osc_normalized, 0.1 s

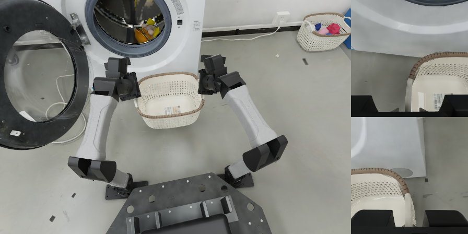R 342 -122 274, 68 18 -71, 1 -97 -23, 8. L 328 160 292, 63 -13 -76, 4 -98 21, 34. Camera -180 18 950, 51 -3 -86, -8 -100 -2

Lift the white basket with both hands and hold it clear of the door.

[0.000, 0.001, 0.003, -0.003, -0.004, 0.004, 1.00, -0.002, -0.001, -0.003, -0.001, -0.004, 0.008, -0.52]
